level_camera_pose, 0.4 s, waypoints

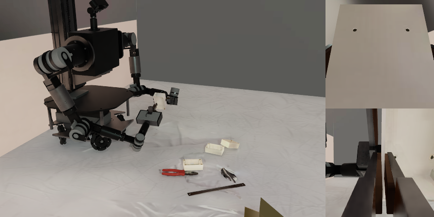R -47 651 1851, 29 -38 88, 95 0 -31, 2. L -14 610 1843, -29 -37 -88, -95 0 31, 74. Base. Camera 947, 0 34 94, 100 0 0
R488663713529462588595500469002 L496653711471463412405500531074 B500500500

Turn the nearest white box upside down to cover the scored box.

R488663713529462588595500469036 L496652711471463412405500531052
